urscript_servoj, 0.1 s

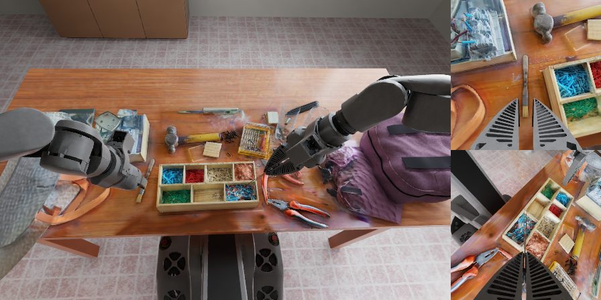R joints 21 -58 -130 -96 22 16 48, 490 -136 130, 1 47 -88, 79 54 29, 2. L joints -10 64 117 -108 -131 42 44, 486 252 57, 21 -3 -98, -18 -98 -1, 27. Camera 188 22 742, 52 -5 -85, -4 -100 3
servoj([0.3709, -1.0126, -2.2772, -1.6778, 0.3843, 0.2807, 0.8338]) # right
rq_move(250) # right
servoj([-0.1774, 1.1183, 2.0505, -1.8905, -2.2939, 0.7271, 0.7695]) # left
rq_move(198) # left

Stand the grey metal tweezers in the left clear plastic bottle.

servoj([0.4414, -1.0551, -2.3023, -1.8040, 0.3356, 0.1859, 0.8340]) # right
rq_move(255) # right
rq_move(199) # left
